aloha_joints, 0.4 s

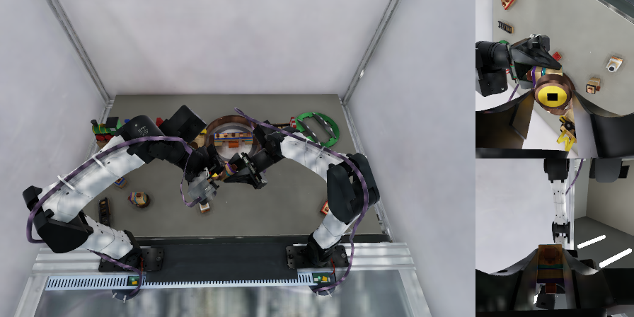R joints 29 93 67 -55 -71 104, 187 -8 231, -43 85 -31, -90 -43 7, 31. L joints -52 81 94 -75 24 99, 177 23 282, -5 -60 -80, -41 74 -53, 52. Camera -184 -23 902, 54 -2 -84, -2 -100 2
[-0.910, 1.420, 1.640, -1.309, 0.420, 1.724, 0.61, 0.505, 1.631, 1.177, -0.966, -1.231, 1.808, 0.37]

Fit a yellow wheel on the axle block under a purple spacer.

[-0.914, 1.441, 1.640, -1.305, 0.425, 1.727, 0.13, 0.505, 1.638, 1.186, -0.976, -1.233, 1.798, 0.00]
